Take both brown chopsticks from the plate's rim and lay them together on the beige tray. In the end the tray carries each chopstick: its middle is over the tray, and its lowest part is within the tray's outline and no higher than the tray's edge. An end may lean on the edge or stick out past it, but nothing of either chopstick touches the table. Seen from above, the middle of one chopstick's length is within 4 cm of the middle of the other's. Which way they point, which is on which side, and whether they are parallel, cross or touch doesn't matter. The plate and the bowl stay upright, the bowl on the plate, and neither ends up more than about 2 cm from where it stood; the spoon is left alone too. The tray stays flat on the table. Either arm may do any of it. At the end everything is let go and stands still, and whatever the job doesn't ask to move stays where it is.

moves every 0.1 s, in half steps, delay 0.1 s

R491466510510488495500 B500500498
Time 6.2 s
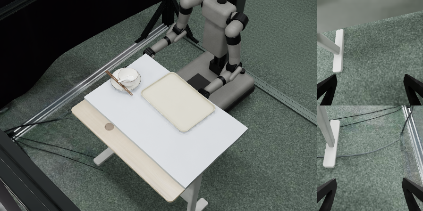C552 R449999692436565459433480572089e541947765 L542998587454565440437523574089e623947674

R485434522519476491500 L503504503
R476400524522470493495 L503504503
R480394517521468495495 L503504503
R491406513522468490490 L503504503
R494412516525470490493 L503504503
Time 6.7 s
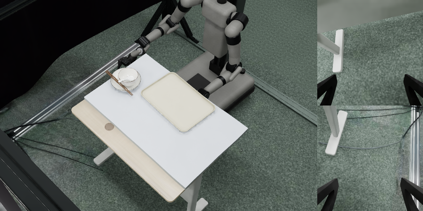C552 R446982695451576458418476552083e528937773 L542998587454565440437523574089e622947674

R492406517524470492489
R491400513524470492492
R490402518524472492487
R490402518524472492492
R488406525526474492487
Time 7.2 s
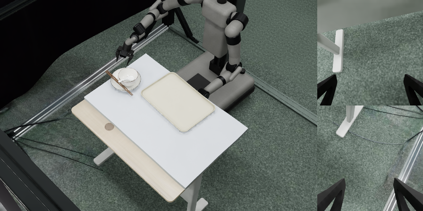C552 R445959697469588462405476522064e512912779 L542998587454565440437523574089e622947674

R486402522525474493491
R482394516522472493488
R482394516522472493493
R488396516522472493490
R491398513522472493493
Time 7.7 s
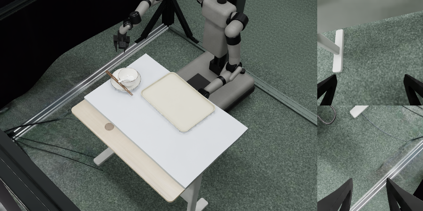C552 R444936700486596477402484491044e506883777 L542998587454565440437523574089e622947674

R491400513521472492492
R493400510522472490495
R499406507522472490500
R500408506522472490500e518430454
R500446503514484494500e513450468
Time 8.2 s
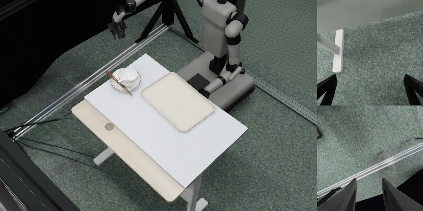C552 R442912704498600496407496464035e507867770 L542998587454565440437523574089e622947674

R503476497
R504500498
R504512504
R506510503
R504508504
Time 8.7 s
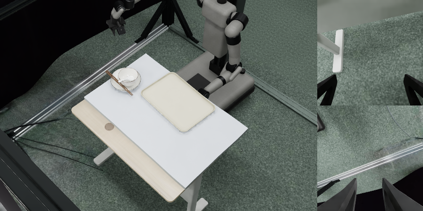C552 R442906704498600499408498460035e509861767 L542998587453565440437523574089e622947674

R503508503
hold
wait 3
B503503504
B507506509
B510510513
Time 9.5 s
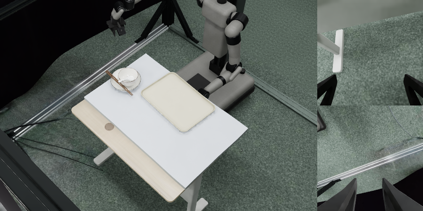C552 R442907704499600499408499460035e509861766 L542998587454565440437523574089e623947673

B513512514
B514513515
B514513515
B514513515
B514513515
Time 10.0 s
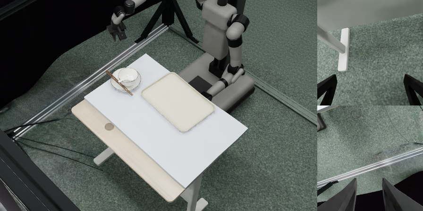C552 R443907692499600499410499456035e507861757 L548998579456565439434523572089e625947669

B514512515
B514512515
B514512514
B514513514
B514513515
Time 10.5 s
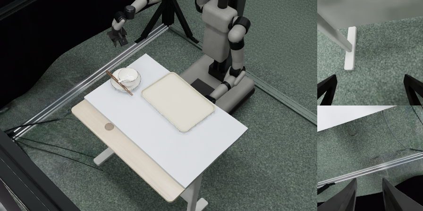C552 R445907680499600499412499453035e506861747 L554998571458565437431523569089e627947664

B514513515
B514513515
B514512515
B514512515
B514512515
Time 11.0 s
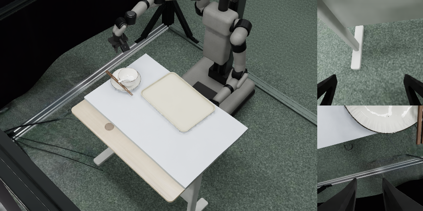C552 R447907667499600499414499449035e506861737 L560998563461565435429523566089e630947658

B514513515
B514513514
B514513515
B514513515
B514512515
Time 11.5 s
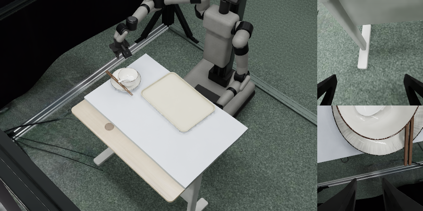C552 R450907655499600499416499446035e505861727 L567998555464565434426523563089e632947653

B514512515
B514512515
B514513514
B514513514
B514513515
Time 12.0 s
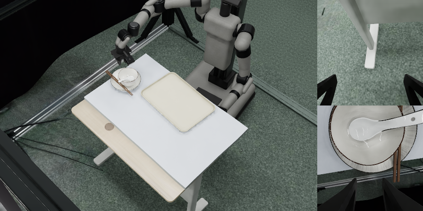C552 R453907643499600499418499443035e505861717 L574998548466565432424523560089e635947649

B514513515
B514512515
B514512515
B514512515
B514512515
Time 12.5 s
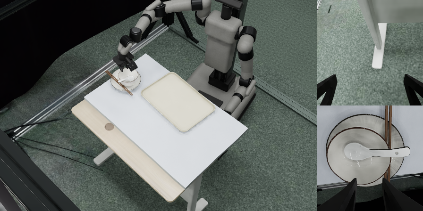C552 R456907630499600499421499439035e506861707 L581998541469565431421523557089e638947644

B514513515
B514513515
B514513514
B514512514
B515512515
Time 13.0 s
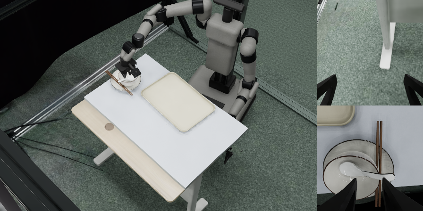C552 R461907618499600499423499436035e507861697 L589998534472565430419523554089e642947639

B515512515
B514512515
B511509510
B507506505
hold
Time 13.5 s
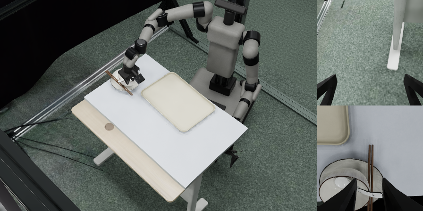C552 R465907607499600499426499433035e508862688 L596998527475565429417523551089e645947635

hold
hold
hold
R496528497
R494558494
R496552497
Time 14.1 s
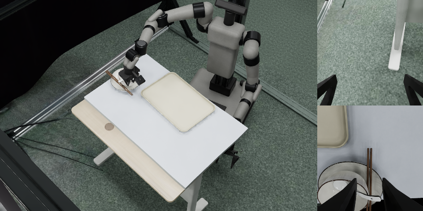C552 R464909606499600499426499433035e508862687 L597998527475565429417523550089e645947635

R501550497e505498493
R501542493498502501500e508492493
R496534493
R497518495
R499518498
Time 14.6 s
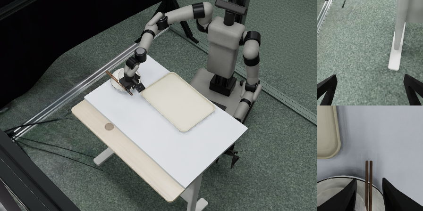C552 R464922606499600500425500433035e508865685 L597998527475565429417523550089e645947635

R499526498
R499528498e504496495
R500522500e506492494
R500512496
R497502490
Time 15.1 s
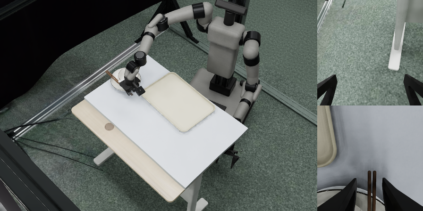C552 R465929607500600501425501434035e508866684 L597998527475565429417523550089e645947635

R499508494
R500512496
R498510497
R500506496
R500500496e505490497
